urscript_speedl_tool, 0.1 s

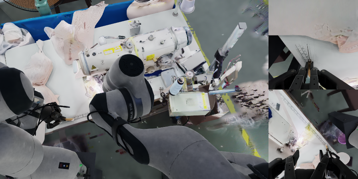R -98 874 329, -28 95 11, -37 0 -93, 60. L -336 1118 288, 45 89 -1, 1 1 100, 10. Camera 1139, 2 93 37, 100 -2 0

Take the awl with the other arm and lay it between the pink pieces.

speedl(in_tool([0.000, 0.000, 0.000, 0.00, 0.00, 0.00]), a=5) # right
rq_move(84) # right
speedl(in_tool([0.006, -0.003, 0.007, 0.00, 0.00, 0.00]), a=5) # left
rq_move(255) # left
